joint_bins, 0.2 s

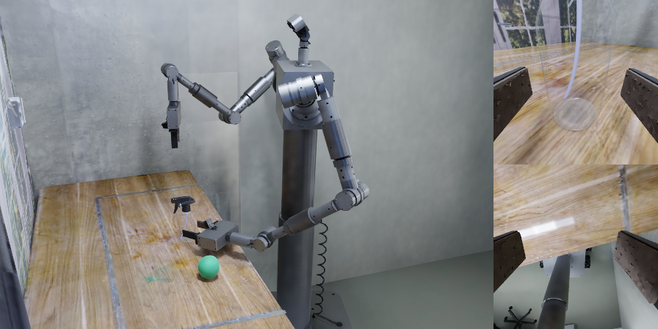R joints 156 -116 -71 -75 -8 129 19, 541 -104 290, 0 0 -100, 2 -100 0, 78. L joints 105 101 -60 -75 -7 -34 3, 451 239 53, 82 -56 -8, -56 -83 0, 78. Torso joints 397. Base. Camera 302 1854 899, -3 -94 -34, -100 3 0

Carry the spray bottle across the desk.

128 128 128 128 128 128 128 255 120 132 126 133 127 132 129 254 128 128 128 128
